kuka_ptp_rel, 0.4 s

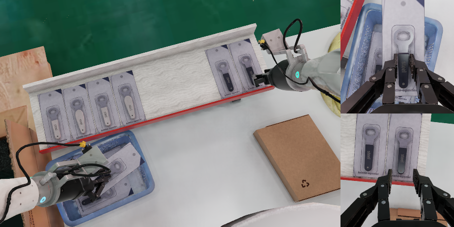R joints -71 47 87 77 -104 -64 119, 552 -278 171, 39 5 -92, 10 -99 -2, 34. L joints 80 -35 -97 -78 76 67 -38, 405 204 148, 13 -42 -90, -93 -37 4, 20. Camera 226 73 1201, 27 -7 -96, -27 -96 0

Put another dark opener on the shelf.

R: PTP_REL {A1 0.00, A2 -0.09, A3 0.02, A4 -0.02, A5 0.04, A6 0.03, A7 -0.21}
R: GRIP(34.3)
L: PTP_REL {A1 -0.73, A2 -6.83, A3 1.33, A4 -0.84, A5 3.84, A6 -4.39, A7 -18.57}
L: GRIP(0.0)
